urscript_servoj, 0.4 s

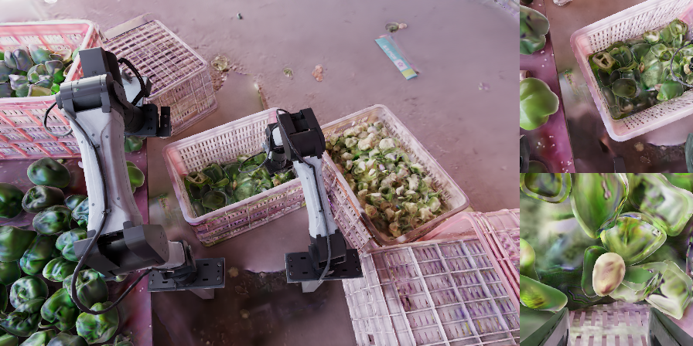R joints 12 150 87 -26 -1 -10, 412 -105 180, 2 2 -100, 36 -93 -1, 50. L joints 12 78 98 -83 6 12, 280 233 665, 48 -1 -88, -3 -100 -1, 98. Camera -180 -18 1202, 51 -1 -86, -6 -100 -2
servoj([0.2041, 2.6113, 1.5243, -0.4611, -0.0145, -0.1673]) # right
rq_move(124) # right
servoj([0.2118, 1.3533, 1.7186, -1.4532, 0.1030, 0.2091]) # left
rq_move(0) # left

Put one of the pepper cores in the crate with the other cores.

servoj([0.2098, 2.6342, 1.5466, -0.4762, -0.0010, -0.1646]) # right
